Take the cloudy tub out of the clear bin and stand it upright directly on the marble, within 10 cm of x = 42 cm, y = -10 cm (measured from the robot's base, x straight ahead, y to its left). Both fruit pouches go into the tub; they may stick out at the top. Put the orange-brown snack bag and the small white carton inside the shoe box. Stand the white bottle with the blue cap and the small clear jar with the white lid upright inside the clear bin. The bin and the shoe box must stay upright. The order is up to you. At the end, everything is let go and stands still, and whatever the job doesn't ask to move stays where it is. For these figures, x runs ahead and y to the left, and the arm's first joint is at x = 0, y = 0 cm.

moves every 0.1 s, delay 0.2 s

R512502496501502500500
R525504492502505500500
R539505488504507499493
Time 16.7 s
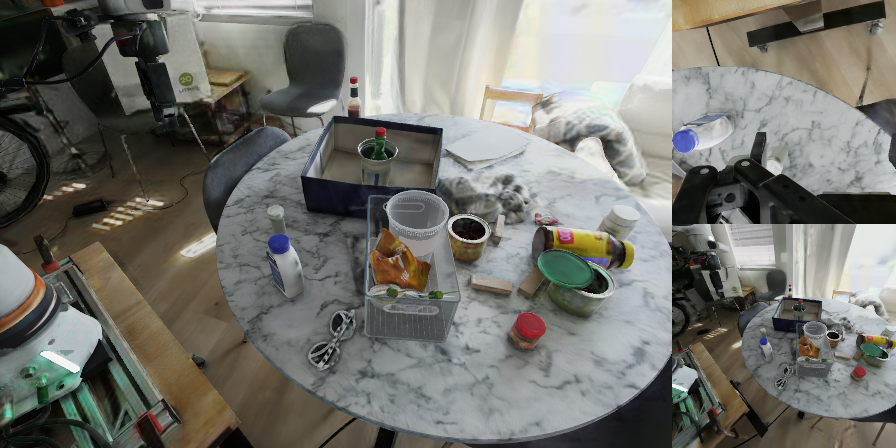C543 R422573391499597475443520579088e356475313

R548507485504509499493
R550508483504508499495
R550508483504508499496
R550507485504507499495
R550506485504507499500
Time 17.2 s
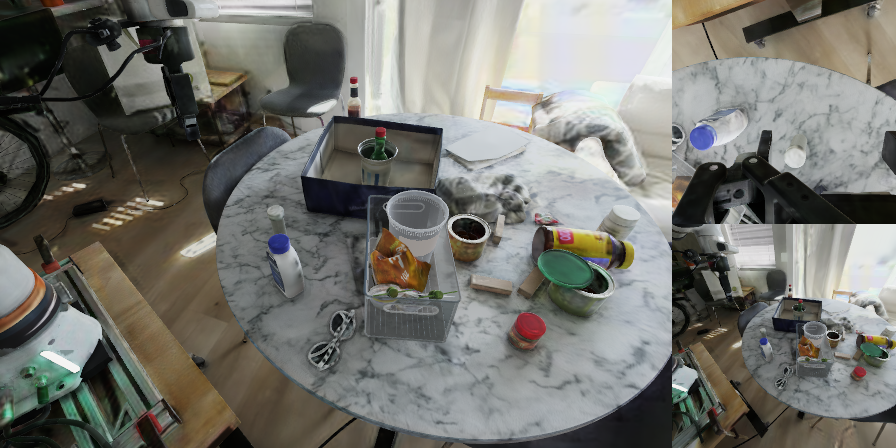C543 R438575386497598481453516587078e359474316

R552505486504507498500
R553504486504508498500
R554504487503508499500
R554505486503508499491
R555505487503507499491
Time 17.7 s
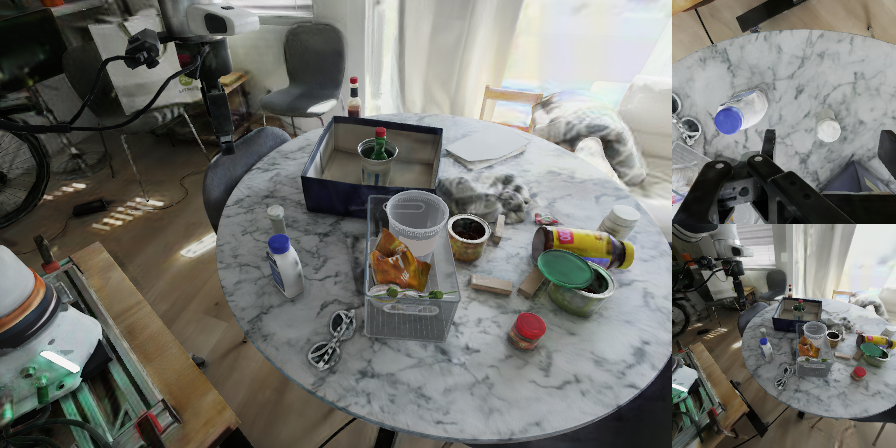C543 R452578380497599487463511592076e364474319

R555506486503507499494
R555505486504507499496
R554505486504508499500
R554505487504508499500
R553505488505508500496
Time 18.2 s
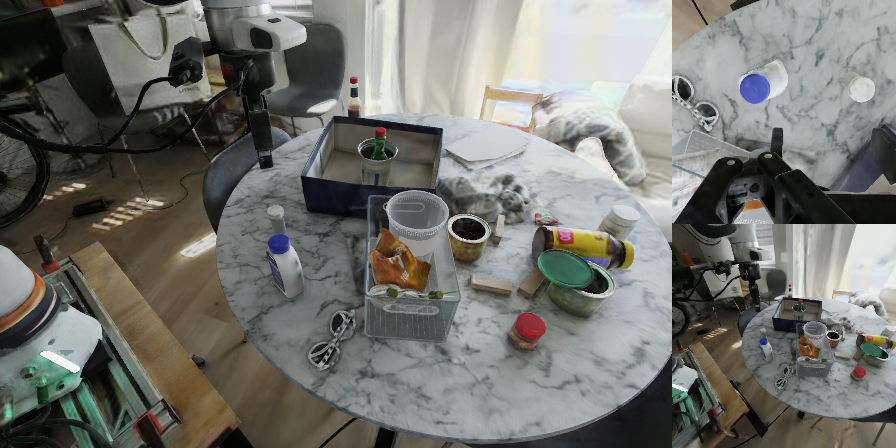C543 R472580373498600492475507597063e374473324

R553506490505508500495
R554506490506508500495
R554507490506508500495
R554507490506508500495
R555506489505508500500
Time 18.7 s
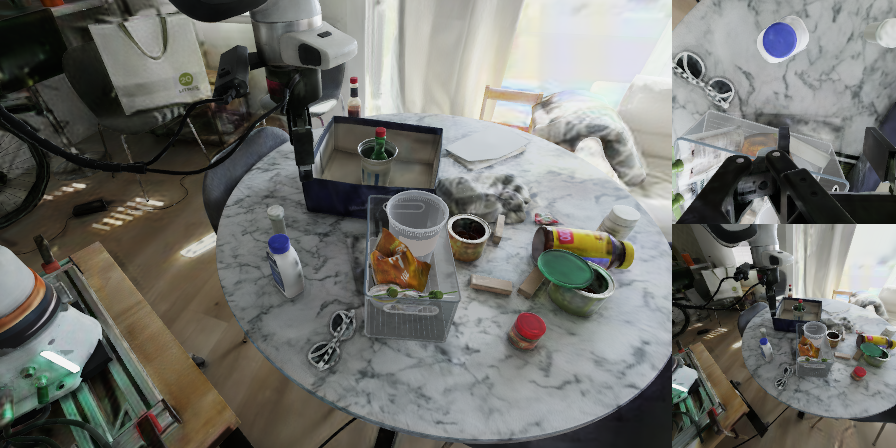C543 R488582368498600497485503599057e384474327

R555506489505508500500
R556506489505508500500
R556507489506509500500
R554507489506508499491
R550506490505507499491
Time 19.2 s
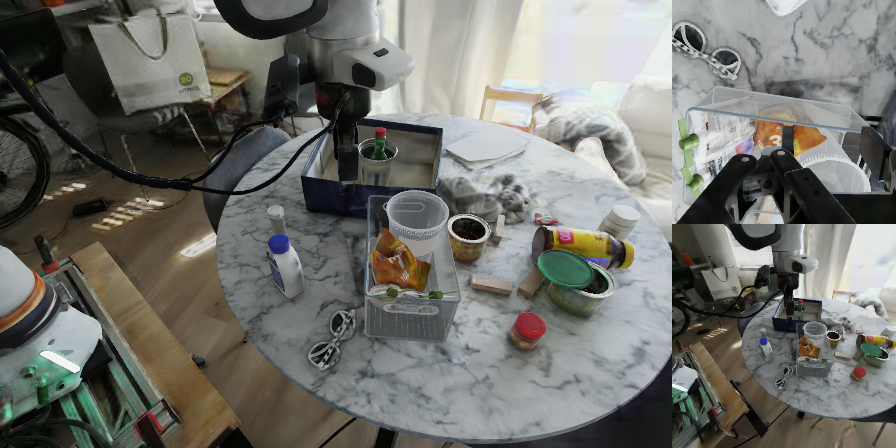C543 R506585362499600503499497600052e397478332

R544505492504506499494
R538504495504505499500
R531503497504503500500
R526502497503502500500
R523501497503502500500
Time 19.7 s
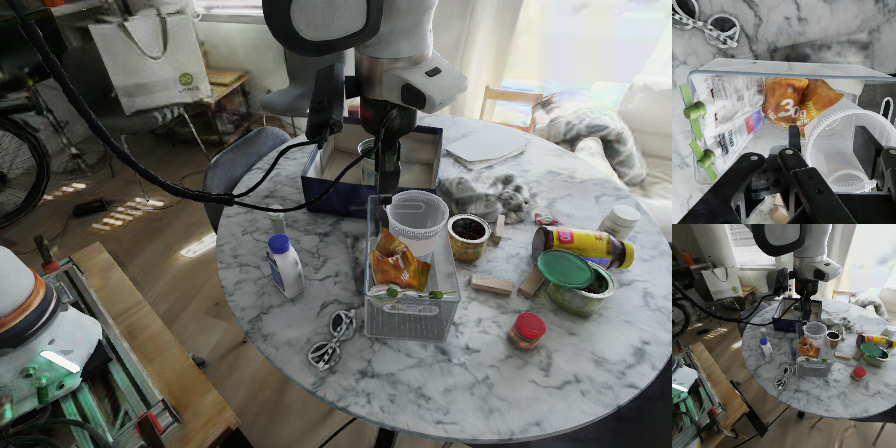C543 R519587358500600507507493600045e406482334

R519500497
R517500498502501500500
R515500498502501500500
R514500498502501501500
R514500498503501501500
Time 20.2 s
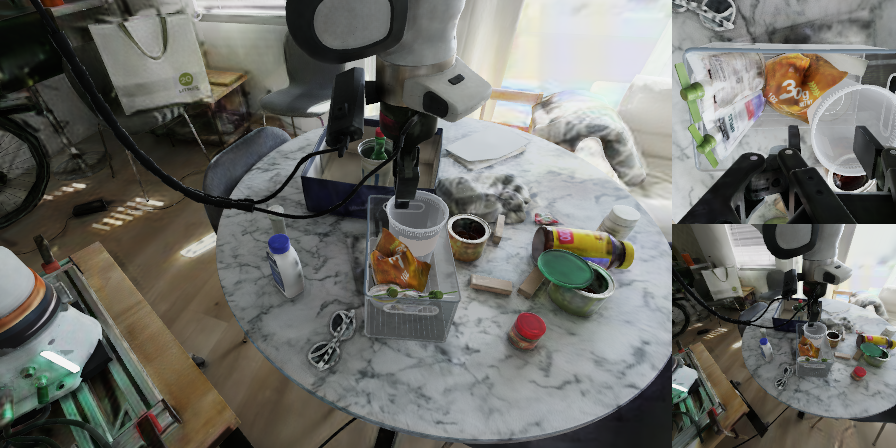C543 R524588357501600508509492599045e410484335

R511499498
R508499499
R505498499
R504498500
R503498500
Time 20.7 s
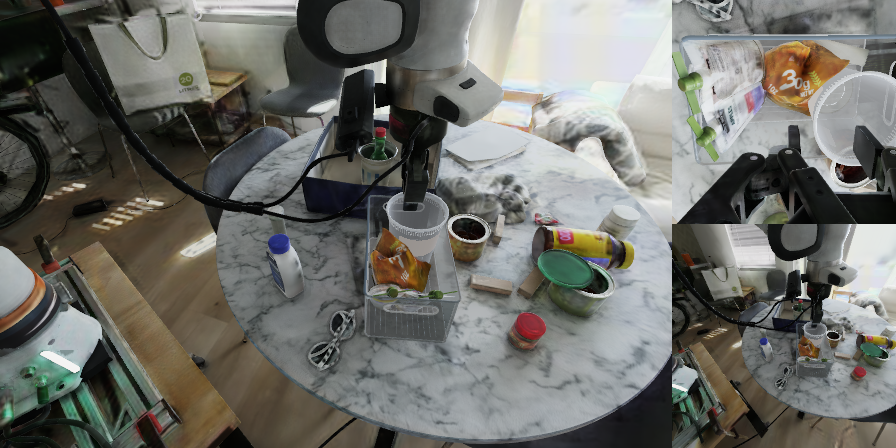C543 R526588357502600509511490599045e412485335

R503498500
R502499499
hold
hold
hold
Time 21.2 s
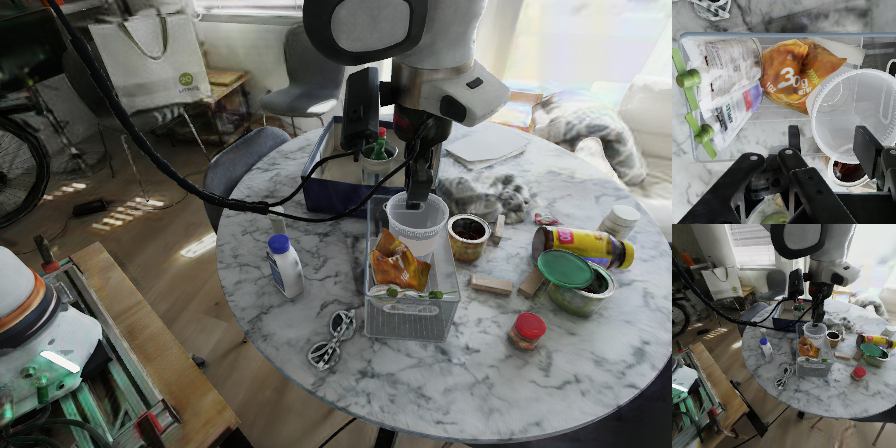C543 R527588356501599511510489599045e413486335

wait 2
R503511503
R507522505
R512535507
R518544510499499499500
R517535509
R517533510
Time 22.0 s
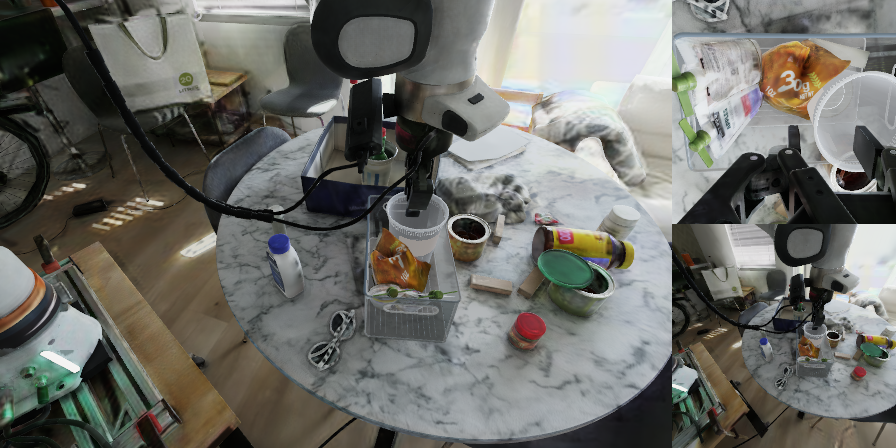C543 R529597357498599510510490599045e417489337

R516531509500499497500
R513530508501499497500
R510530506501500497500
R508529505
R506527504
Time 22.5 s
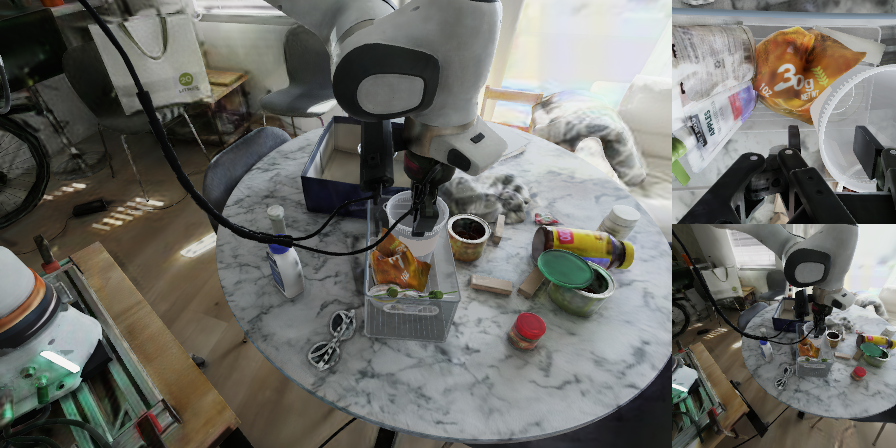C543 R532608359498599510509490599045e423494339

R505520503500500497492
R504513503500500498492
R504506503501500498460
R504502503501500497464
R504500503501500497467
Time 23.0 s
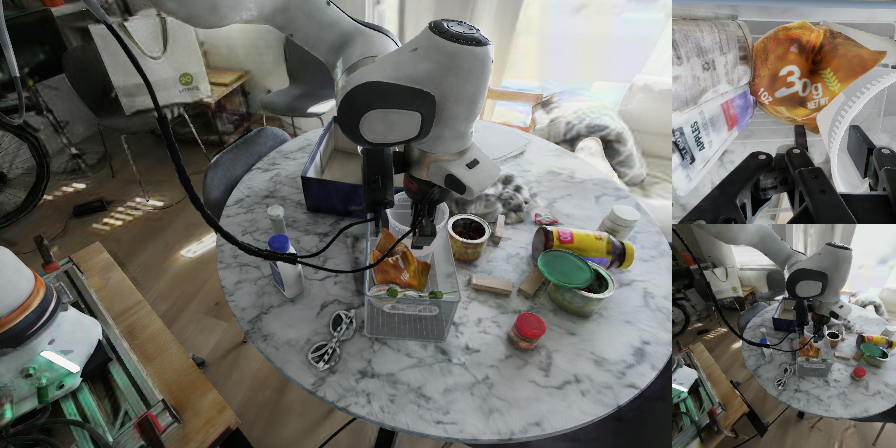C543 R532615359498600509509491599028e426497340

R504500503501500497477
R503500503501500498487
R503500503
R502501502
hold
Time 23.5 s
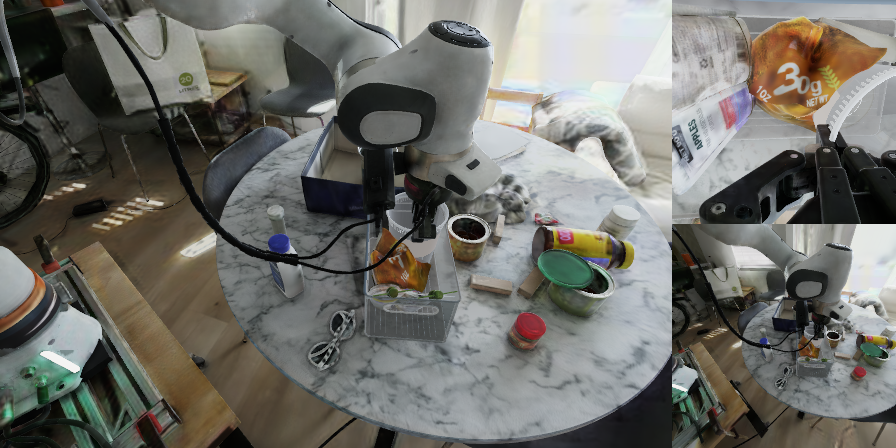C543 R533615360500599510509490599003e426497340

hold
hold
hold
hold
R496493499
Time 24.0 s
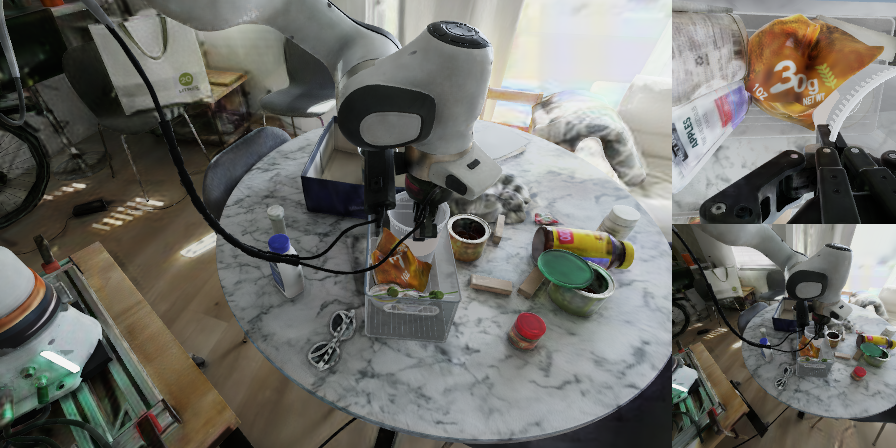C543 R534615360500599511509489599003e426496340

R494485498
R493474497
R491464496
R488452494
R485444492
R483433491
R482424490497500503498
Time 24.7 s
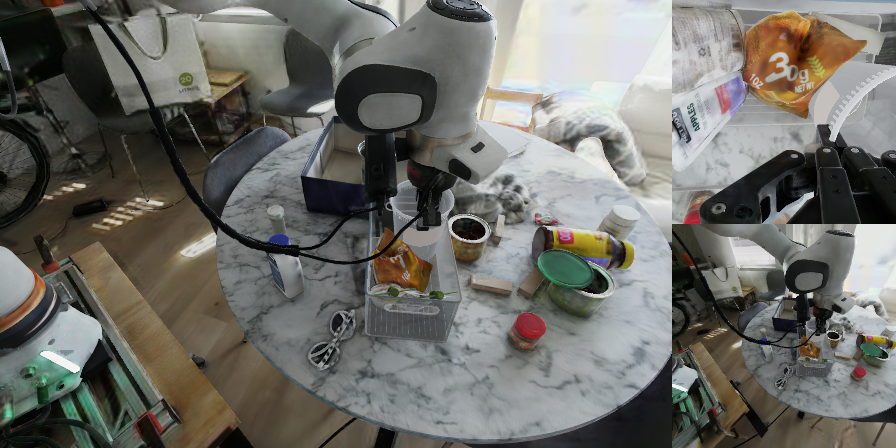C543 R534605361503599512508487599003e422493338

R467427491497501503498
R454432492497501503498
R443454493497502503498
R435473494497502503498
R432488495497502503498
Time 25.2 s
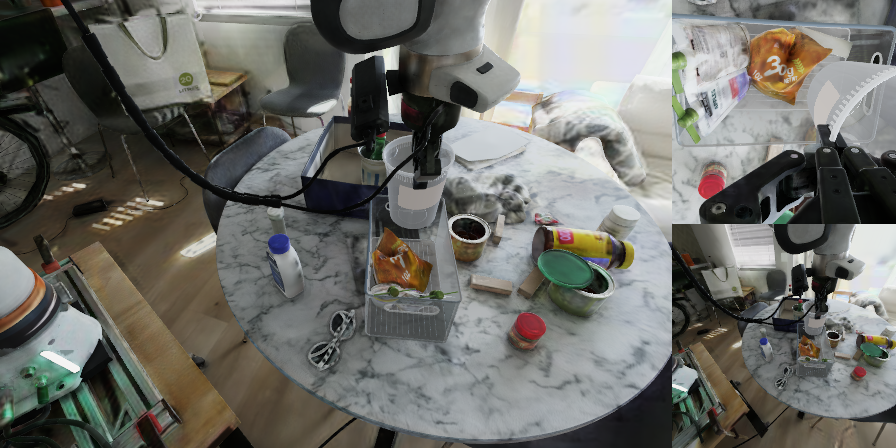C543 R527581360503599513507487599003e410484334

R443495495497502503498
R446496495497502501498
R447495495497502500498
R443495496497502500498
R451494496498502500498
